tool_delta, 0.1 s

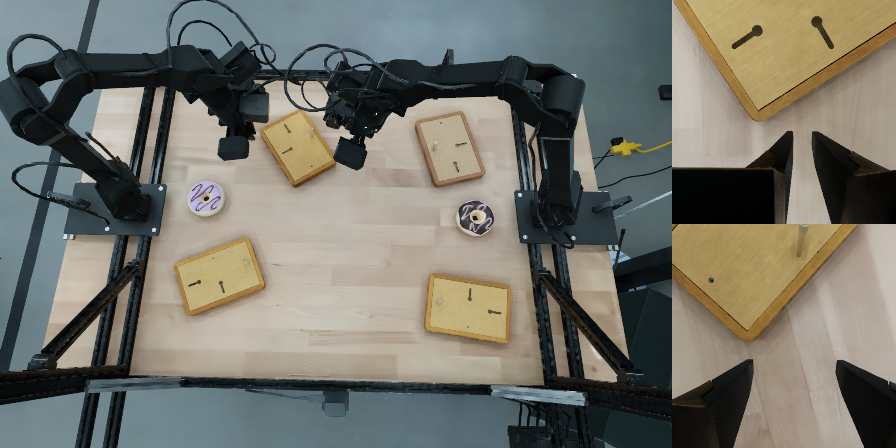R 23 817 457, -32 94 9, 30 1 96, 51. L -201 822 473, 25 97 0, -2 0 -100, 11. Camera 884, -1 95 30, 100 1 0

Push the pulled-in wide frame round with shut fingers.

R507499512500495500464 L497500511500497500491
